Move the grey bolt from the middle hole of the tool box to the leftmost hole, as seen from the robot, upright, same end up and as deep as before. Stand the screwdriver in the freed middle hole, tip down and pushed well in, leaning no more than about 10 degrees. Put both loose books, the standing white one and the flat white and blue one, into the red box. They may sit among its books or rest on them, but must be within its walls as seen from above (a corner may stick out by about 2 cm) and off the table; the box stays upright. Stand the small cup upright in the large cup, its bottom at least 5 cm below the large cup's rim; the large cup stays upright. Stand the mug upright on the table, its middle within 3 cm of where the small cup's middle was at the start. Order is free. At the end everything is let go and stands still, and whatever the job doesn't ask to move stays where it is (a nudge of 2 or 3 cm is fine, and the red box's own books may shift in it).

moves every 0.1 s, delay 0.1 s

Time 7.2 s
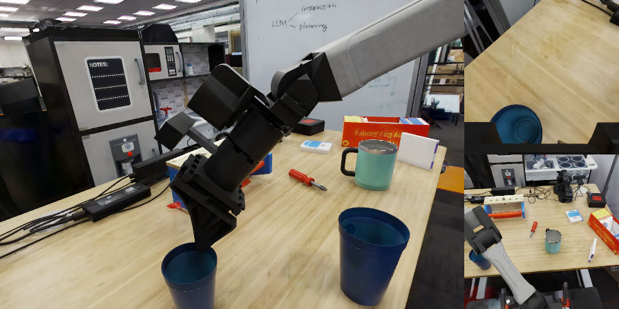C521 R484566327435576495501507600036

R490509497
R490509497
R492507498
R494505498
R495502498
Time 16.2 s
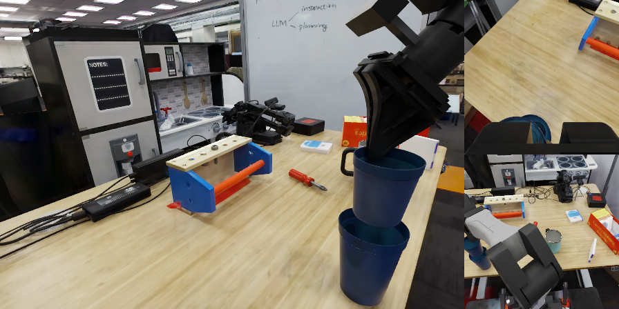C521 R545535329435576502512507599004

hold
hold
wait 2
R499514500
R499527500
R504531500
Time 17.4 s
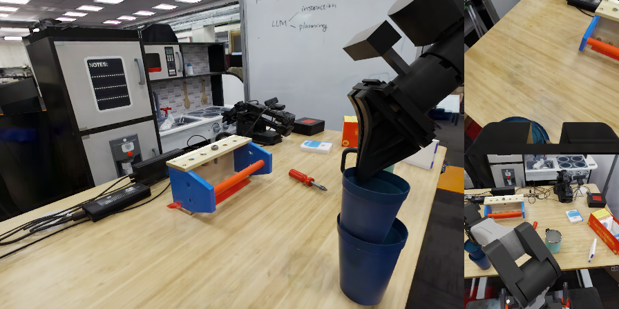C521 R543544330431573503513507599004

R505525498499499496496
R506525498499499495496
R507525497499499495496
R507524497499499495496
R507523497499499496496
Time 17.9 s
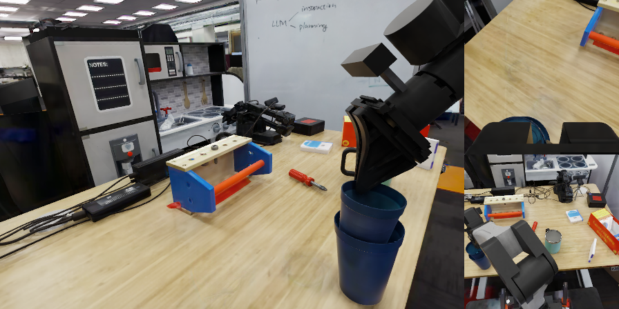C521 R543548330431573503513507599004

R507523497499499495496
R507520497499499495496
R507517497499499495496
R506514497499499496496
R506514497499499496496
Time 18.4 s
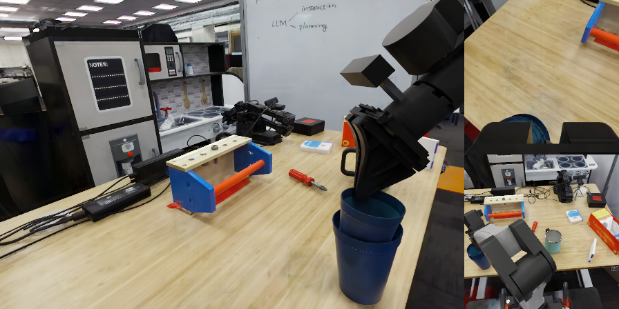C521 R543551330432573503513507599004

R506514497499499496496
R506514497499499496496
R506512497499499496496
R503506498
R501502498
hold
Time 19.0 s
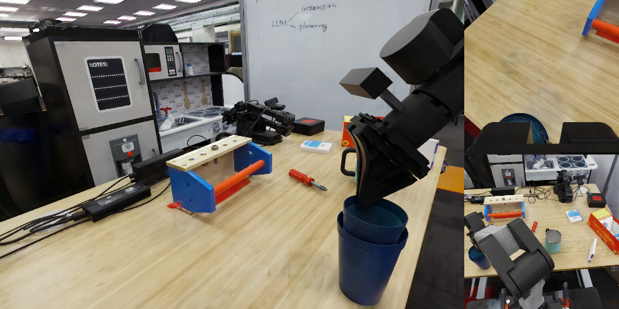C521 R544554330434575503513507599004

hold
R501500499500499500516
R501500499500499500516
R501500499500499500515
hold
hold
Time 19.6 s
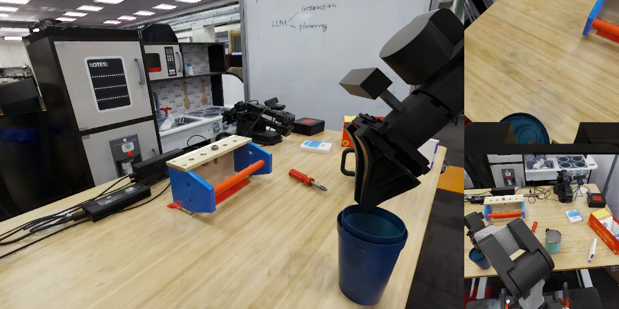C521 R544554330434575503513507599021

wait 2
R491483501501500505500
R481466501501500510500
R482456501501500510500
R483447502501500510500
R494455514502505509500
R505468525502509508500
R508479525502509506500
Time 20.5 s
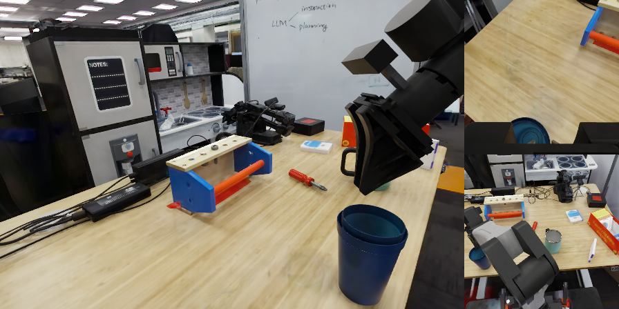C521 R543546331431573504513508599021

R516489528502511503500
R523497530502513501500
R529499537502516500500
R520495529502513501500
R519495529502513502505
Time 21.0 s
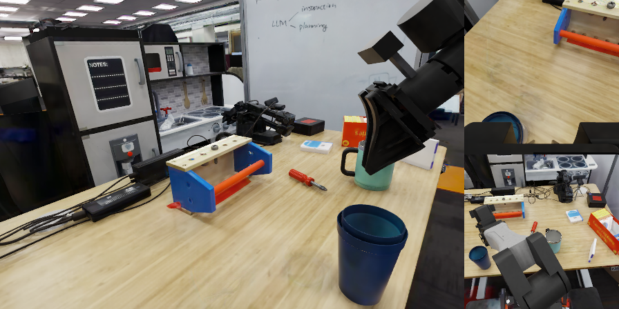C521 R551545341431572513526507596021

R522496531502514502505
R528497538502516501500
R520495528502513501500
R520496528503512501500
R524498530503513501500
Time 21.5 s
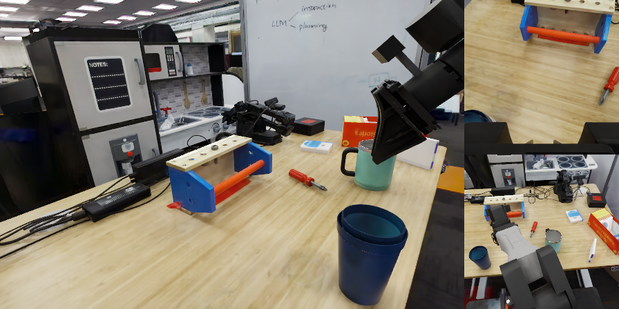C521 R559546352434572524540506591025

R530499537503516500500
R521497527503512501500
R521496527503511500500
R524498530503512500500
R529498536503514500500
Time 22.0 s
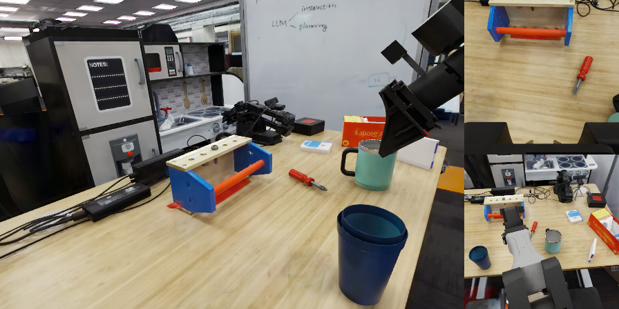C521 R569547363440572534555506584025

R521498525503510500500
R521497525503509500506
R524498529504510500505
R529498535504513500500
R519497524504508500500
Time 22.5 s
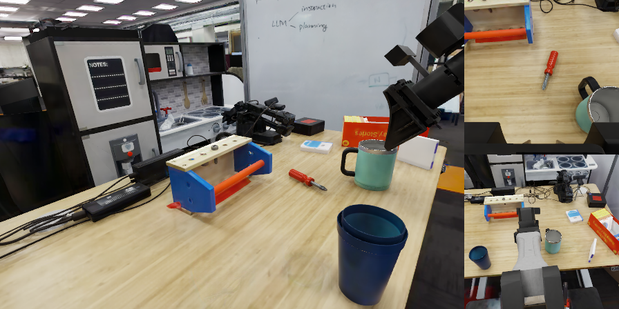C521 R578548373447573544567504574032

R518496524504508500500
R522497528504509500500
R528499535503512500500
R520500525502508500500
R519502524502508499500
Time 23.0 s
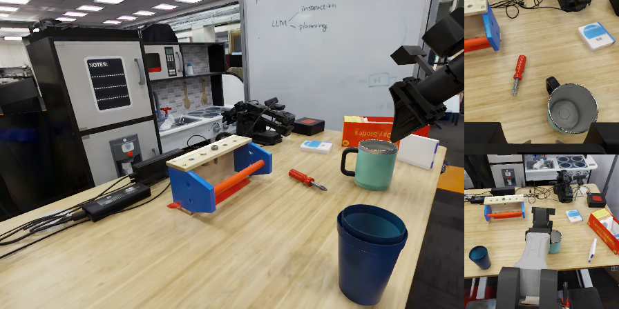C521 R589549385456572554579502561031

R519501525502508499500
R522501527502509499500
R518500524502508499500
R510497518503504500500
R508495517503504500505
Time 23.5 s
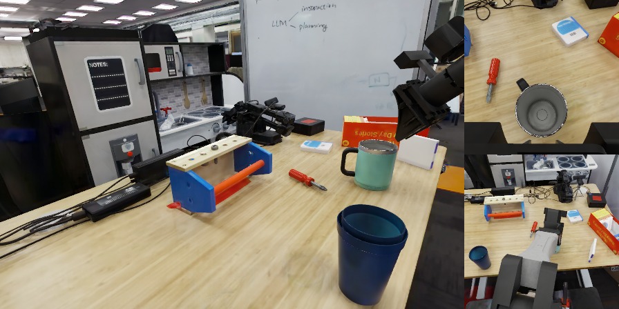C521 R597551393464572559586501551031

R508494517503503500505
R508495517503504500500
R505493517503503500500
R504491516503503501500
R504490517504503501500
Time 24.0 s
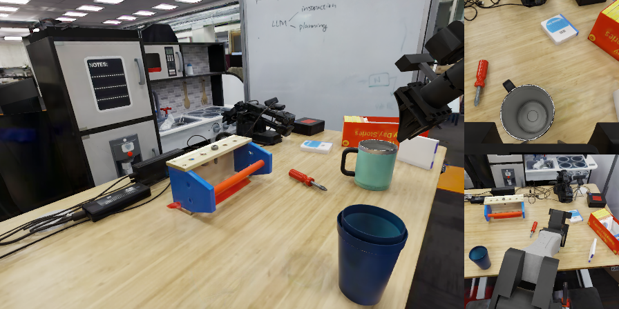C521 R601553396468573560589501546035

R503488518505503501500
R503488518505502501500
R502488516504502501500
R500487514504501501500
R497487513504500501500
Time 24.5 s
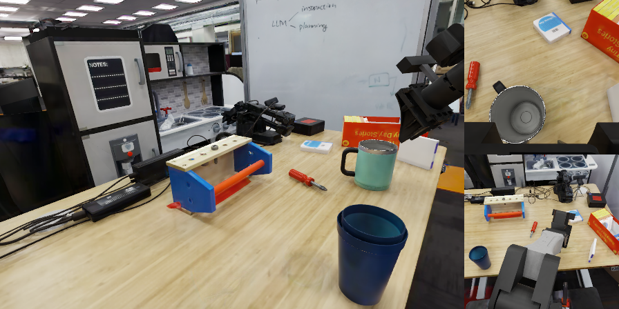C521 R603554398470573561590501543035

R497486513504500501500
R497486513505500501500
R497485513505500501500
R498488510504500501500
R499493507
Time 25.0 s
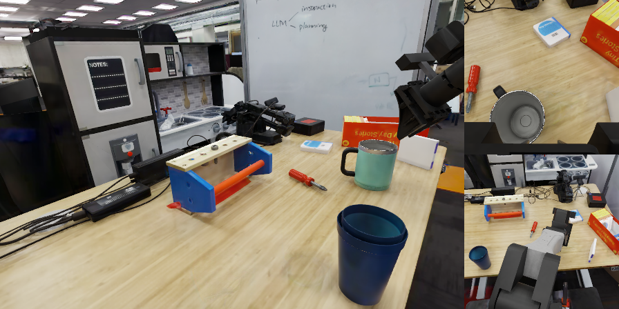C521 R603552400470572563590500543035

R500497503
hold
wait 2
R497508505
R495517510
R495525509
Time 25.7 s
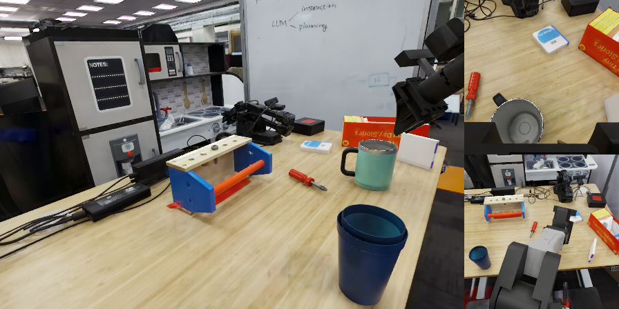C521 R602550402469570565590500544035

R497526505497500499500
R498524501497500499500
R500521498497500498500
R500519496497500498500
R501518496497500498500
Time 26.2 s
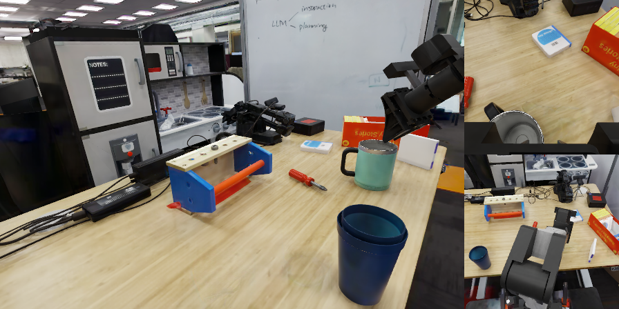C521 R599557408469569566590500544035

R501518496497500499500
R501518495497500499500
R501518495497500498500
R501518494496500498500
R502516492496500498500
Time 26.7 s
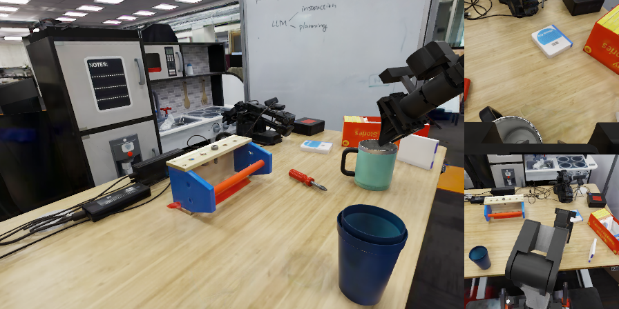C521 R598560410468568566590500544035

R502511492
R502508493
R502508493
R502508493
R502508493
R502508493
R502508493
R502507494
R502505496
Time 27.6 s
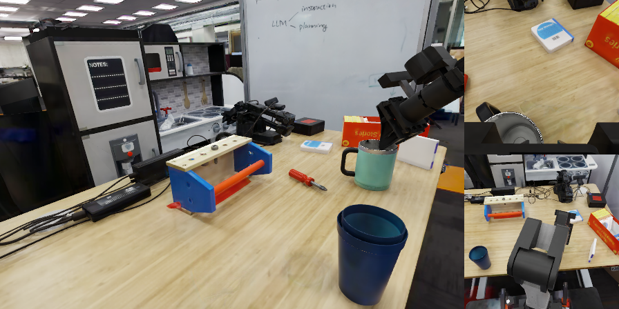C521 R599563409469570564590500544035

R501502498
hold
hold
hold
R500500500500500500464
R500500500500500500464
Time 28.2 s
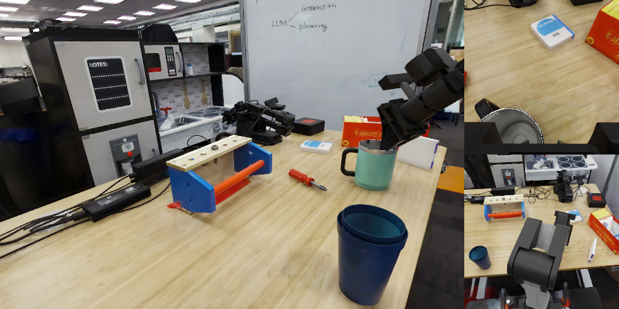C521 R599564408469571564590500544028

R500500500500500500479
R501501499500500499494
R502501499500500499494
R502501499500501500494
R498486506504501502494
R494472513508500504494
R495464513508500503494
R495457512508500503494
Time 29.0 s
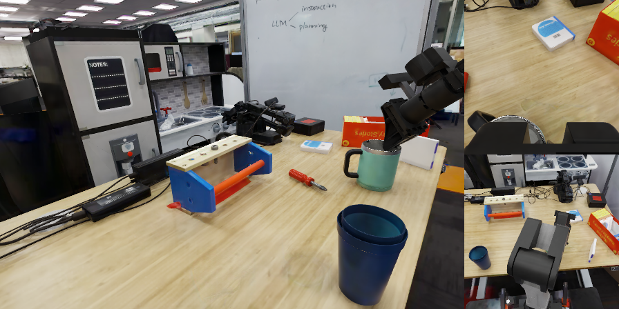C521 R599563408469571563590500544007

R493450515508500504494
R490442521511500505494
R489447521511500506494
R491457518510500505494
R493467513507500504494
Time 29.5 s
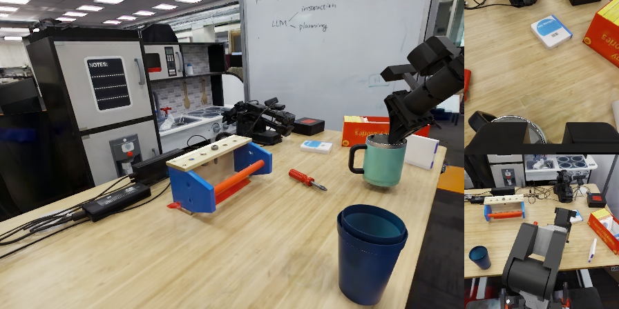C521 R600558407471573562590499544007

R494472511506500503494
R493472512506500504494
R492472513506500504494
R492470514507500504494
R490468517509500505494
